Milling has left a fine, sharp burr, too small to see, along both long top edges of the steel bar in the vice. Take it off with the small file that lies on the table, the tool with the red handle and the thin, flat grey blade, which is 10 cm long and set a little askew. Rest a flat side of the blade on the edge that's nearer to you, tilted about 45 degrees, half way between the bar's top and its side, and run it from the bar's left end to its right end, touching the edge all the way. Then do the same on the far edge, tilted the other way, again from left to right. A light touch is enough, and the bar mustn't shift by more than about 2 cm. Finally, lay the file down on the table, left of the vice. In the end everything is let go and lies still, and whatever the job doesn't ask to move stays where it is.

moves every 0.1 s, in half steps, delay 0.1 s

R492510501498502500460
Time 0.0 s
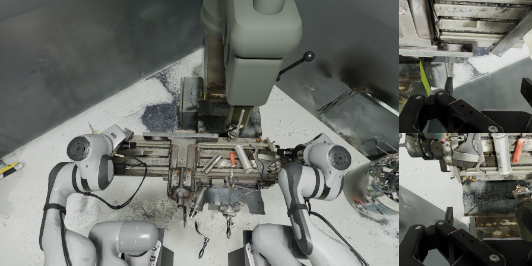C559 R598714357500588548400498504087e577669208 L416710363502587549400501501087e425669212

R484522505496502500460
R471536508492502501460
R465540511492504501463
R461544513490504501473
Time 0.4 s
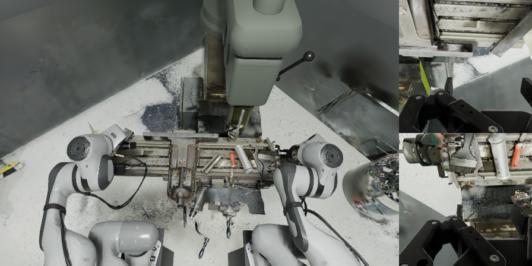C559 R594720357500590544400498506059e577667210 L416710363502587549400501501087e425669212

R459548513490506501482
R459550513488506501492
R459548513490504501500
R459548513490504501500
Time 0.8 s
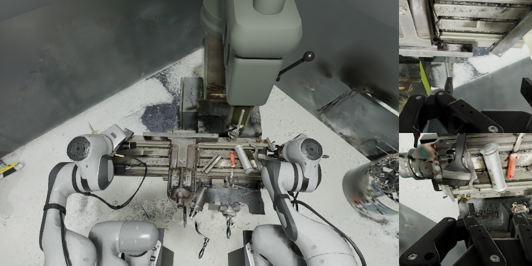C559 R585730359502593536400498510036e577661216 L416710363502587549400501501087e425669212

R459550511490506501500
R459550511488506501500
R459550513490504501500
R461548513490504503500
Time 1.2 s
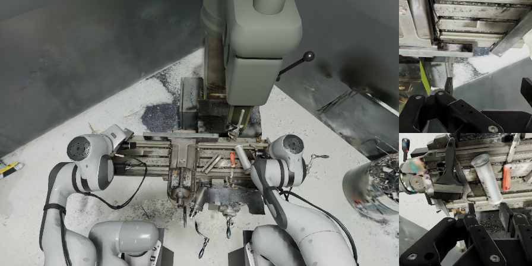C559 R577741361502596528401498513036e577655225 L416710363502587549400501501087e425669212

R459550513490506501500
R461550513490506501500
R459550513490504501500
R461552511488504503500
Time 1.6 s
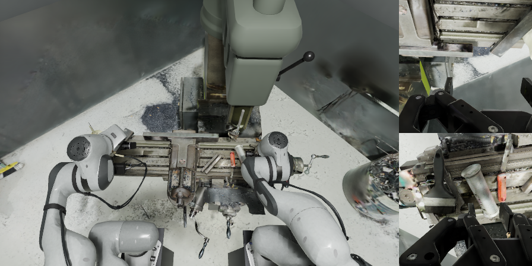C559 R569752363502598520401499517036e576648238 L416710363502587549400501501087e425669212

R463550511488506501500
R463550513490506501500
R463552511490504501500
R465554509490504501500
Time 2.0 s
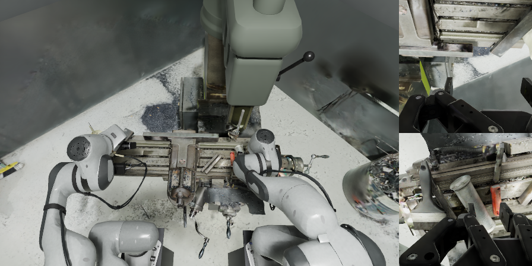C559 R561763364502599511402499521036e575644253 L416710363502587549400501501087e425669212

R465554511488506501500
R467554512492504501500
R471556514494502500500
R473556510
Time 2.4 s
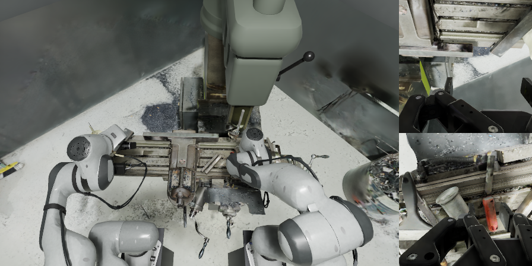C559 R554775366501600504403500524036e574642268 L416710363502587549400501501087e425669212

R475548508
R485534507
R492528505
R492526505
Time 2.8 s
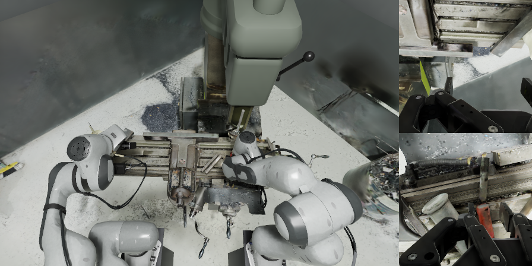C559 R550784367501600503403501524036e574643279 L416710363502587549400501501087e425669212

R492524505
R494518504
R496512504
R498512504
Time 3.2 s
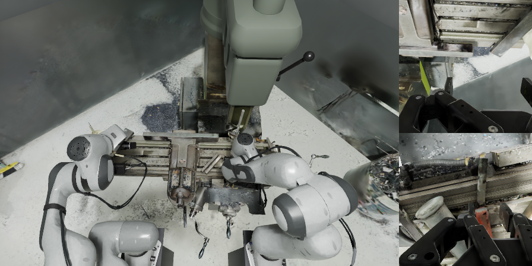C559 R549788367501600503403501524036e574644284 L416710363502587549400501501087e425669212

R498514504
R498516502
R496516502
R498510502
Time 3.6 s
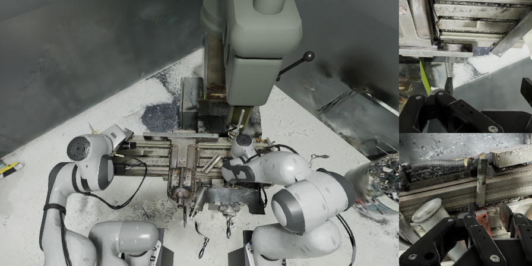C559 R548791367501600503403501524036e574644287 L416710363502587549400501501087e425669212

R500504502
hold
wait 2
R500514502
R500526502
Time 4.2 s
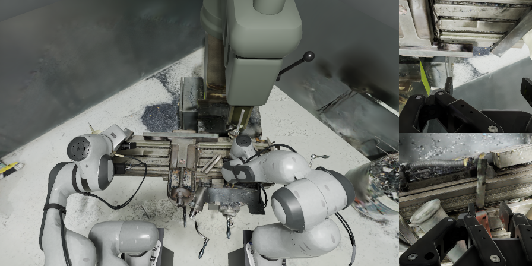C559 R548792367502600503403501524036e574645289 L416710363502587549400501501087e425669212

R500544502
R502548502
R502532502
R500526502
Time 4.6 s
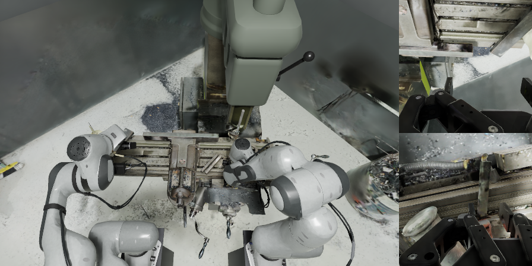C559 R548800367501600503403501524036e575647297 L416710363502587549400501501087e425669212

R500522502
R498530500
R500524502
R500516502
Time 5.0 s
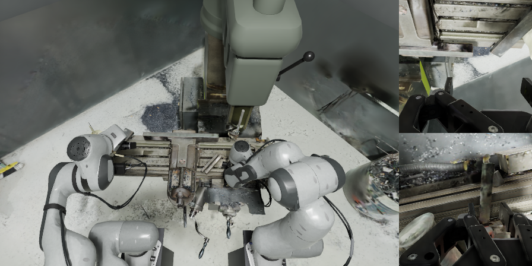C559 R548805367501600503403501524036e575649302 L416710363502587549400501501087e425669212

R500514502
R500516502
R500514502
R500512502
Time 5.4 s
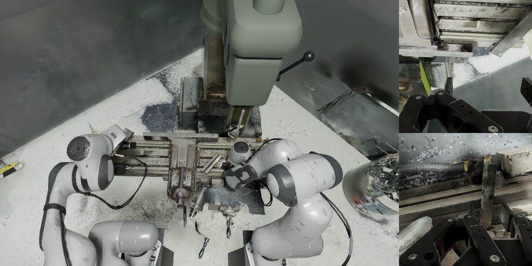C559 R548808367501600503403501524036e575651306 L416710363502587549400501501087e425669212

R500510502
R500508500500498500463
R500504500500498500463
R500500502500500500467
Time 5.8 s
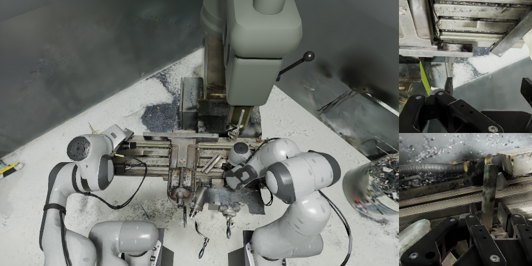C559 R548810367501600503403501523027e575652307 L416710363502587549400501501087e425669212

R500500502500500500477
R500500500500500500483
R500502500500500500484
R500500500500500500484
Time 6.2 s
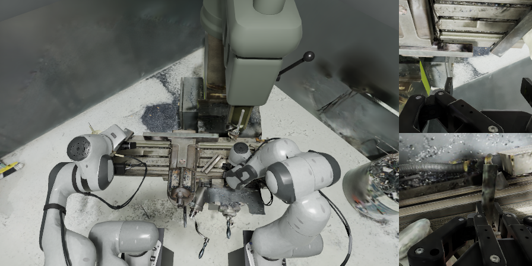C559 R548810368501600503403501523016e575652307 L416710363502587549400501501087e425669212

R498490500 L504504504496496498460
R498480500 L509508509494492494460
R498462498 L517514515489488491460
R498450496 L521516520485486489469
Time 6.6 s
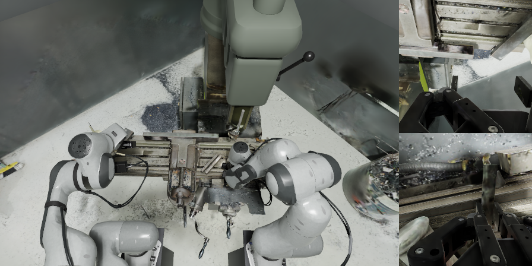C559 R547807368501600503403500524016e575651305 L417712364502588547400505497070e425667214

R492440493 L524520524483482485479
R488434495 L526522526481480483487
R482434495500490500490 L528524524481480485500
R478438496500480500490 L528520524481480485500
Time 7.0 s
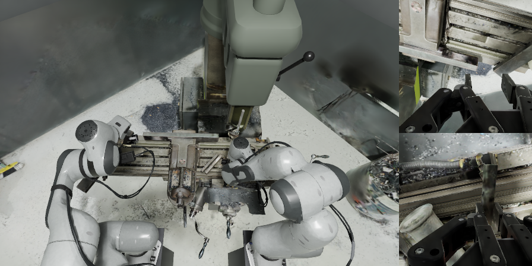C559 R545795368501600504402500522016e574646293 L422717368507593536403514482044e426658225

R470444500500474500490 L528520524481480485500
R464446503500472500490 L526524524481480483500
R456450505500470498490 L528524526481480483500
R454454505502470498490 L528524524481480483500
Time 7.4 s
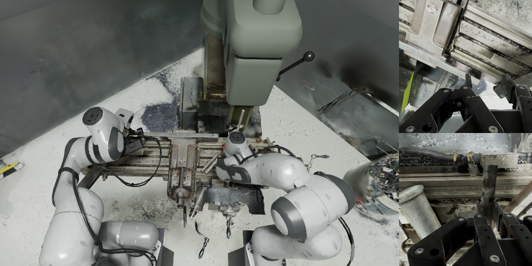C559 R538783368501600505400501502016e572643283 L427722373514596524409522464043e426650237

R449460508502470498490 L526522524481480485500
R449464510500470500490 L526522524481480485500
R445472514500470500490 L528524524481480485500
R443476516500468498490 L528524524481480483500
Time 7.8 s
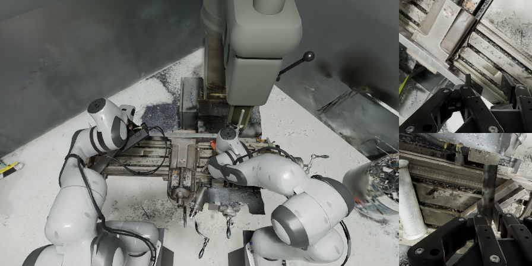C559 R527775370500600506402501478016e571643280 L433727378522597513419526447043e426645250

R441482516500468498490 L526524524483480483500
R441482518502470498490 L524524524483480483500
R440486520502470498490 L526524522481480483500
R441490518500470498490 L526526522481480483500
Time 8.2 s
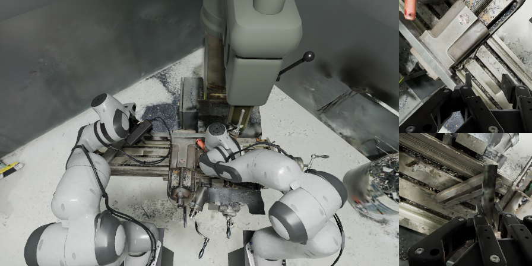C559 R514771374499600508411502455016e569644284 L438733382533594505432527432043e426643262

R440492520500470498490 L526526524481480485500
R442492522502468498490 L524526522481480485500
R440494522502468498490 L526526522481480483500
R438496521500470498490 L524528522481480483500
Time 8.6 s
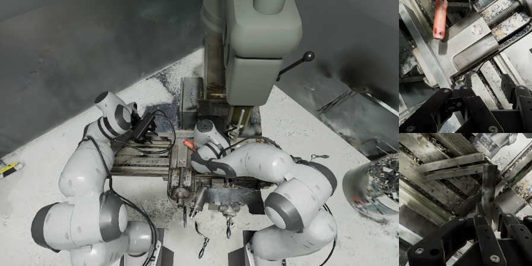C559 R501770378498600509424504435016e567646292 L443739387544590498447524418043e426642274

R440496524500470498490 L525530520483480483500
R440498524502470498490 L525528520483480483500
R444498522502472498490 L521528518483482485500
R450500518502476498490 L517526515485484487500
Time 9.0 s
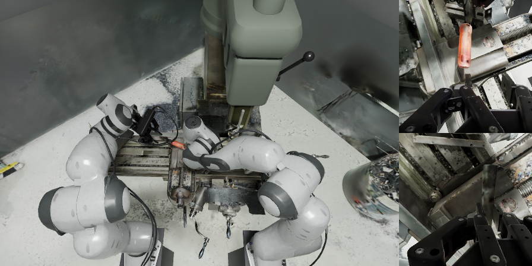C559 R488769382496600509441505420016e564650300 L448745390555583494463518409043e426643284

R463500515500480498490 L513518513489488489500
R473498514500484498490 L510516507491490491500
R477498512500488498490 L508514505492490493500
R479498510502490498490 L508514505494492494500
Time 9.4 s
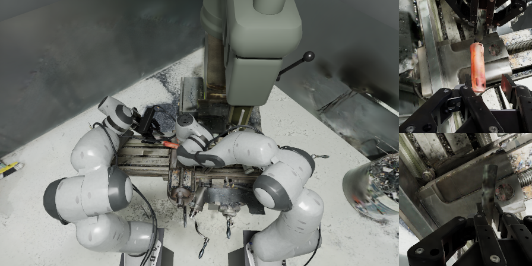C559 R480770385496600509453506412016e562653306 L451750392562578492473512404043e426644290

R483500507502492500490 L506512504494494494500
R488498505500494500490 L504508504494496496500
R489498507 L502508504496496496500
R487500507 L502508502496494496500
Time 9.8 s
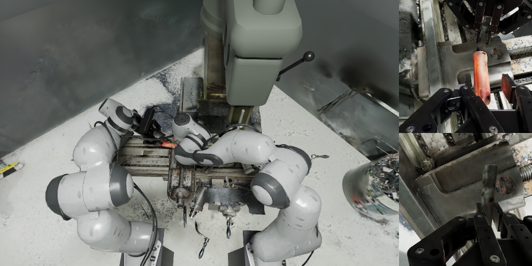C559 R477770386495599509458506410016e561655308 L452752393565576492477509403043e426645293

R485498507 L502510500496494496500
R490498505 L504510502496496496500
R496498504 L502504504
hold
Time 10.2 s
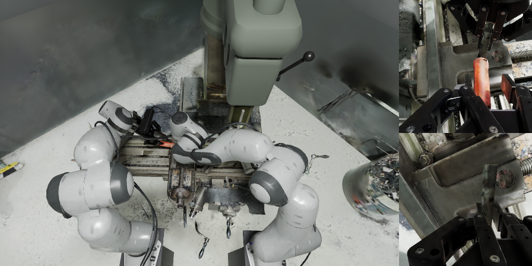C559 R474770387495600508458506409016e560656310 L452754393567574493481508402043e425645294

hold
hold
hold
hold
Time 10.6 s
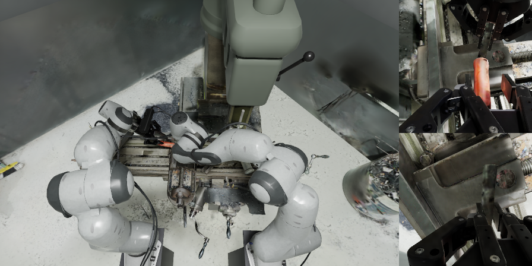C559 R474770387496600509458506410016e560656310 L452754393567573493481507402043e426645295

hold
L510514499
L518528497
L524540498500498502500
L522538500
L518528499
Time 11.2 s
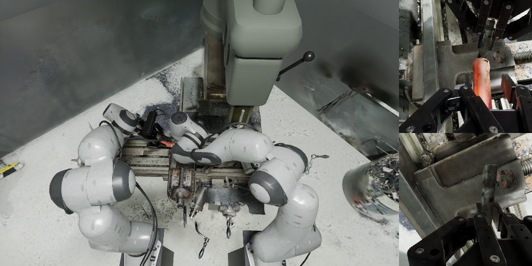C559 R474770387496600509458506410016e560656310 L456759392567574492481507402043e426646297

L512522501
L510518501
L508516501
L508516501
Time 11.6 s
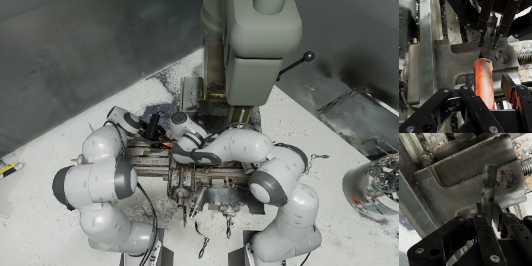C559 R474770387496600509458506410016e560656310 L458764392567574492481507402043e427646299

L508514503
L506510502
L506510502
L504512500
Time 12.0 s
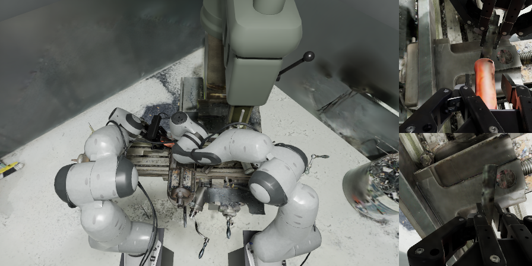C559 R474770387496600509458506410016e560656310 L459766392567574492481507402043e427647301

L504510500500500500460
L504504500500500500460
L502500502500500500460
L502500502500500500470
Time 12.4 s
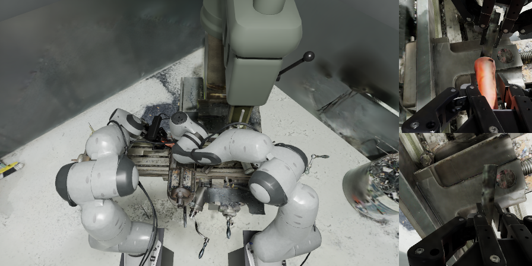C559 R474770387496600509458506410016e560656310 L459768392567574492481507402028e427647301

L502500500500500500473
L502500500500500500473
R500500502502500500528 L502500500500500500473
R500498502502500500528
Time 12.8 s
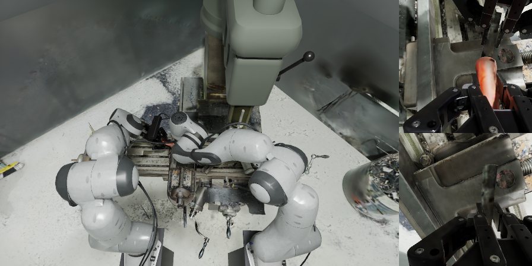C559 R474770387496600509458506410016e560656310 L459768392567574492481507402026e427647302

R500498500500500500527
R500498496498500500518
R502484494500500500508
R505470492
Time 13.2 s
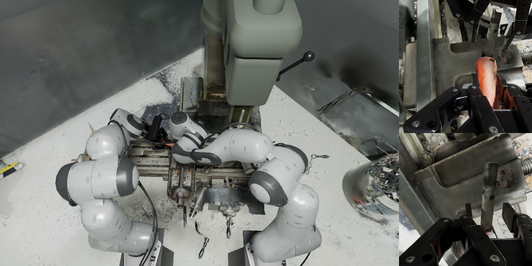C559 R474769388496599509458507410044e560656309 L460768392567574492481507402026e427647302

R520460479 L490496503
R530458472 L481496509
R545464467500502502500 L467494514
R551468466500506502500 L459496515
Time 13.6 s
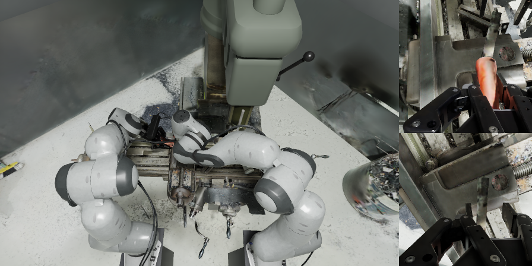C559 R478761384496599510457507410043e563651302 L457767394567574493482507402026e427647302

R557478466502508502500 L450492520508504503490
R557482468502508504500 L450488524514508503490
R560488470502506504500 L450486524518508503490
R562488473504506502500 L448488524518508503490
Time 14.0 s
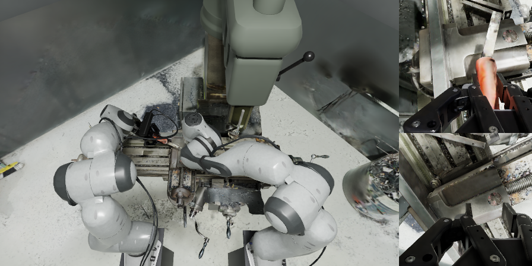C559 R490756378495599511452507413043e567645288 L447765399566575496479514403026e425648303

R562488475504508502500 L446492522518508503490
R562490475502508504500 L448490524516510503490
R564492479502508504500 L448492524516508503490
R564494481504508502500 L448492524518508503490
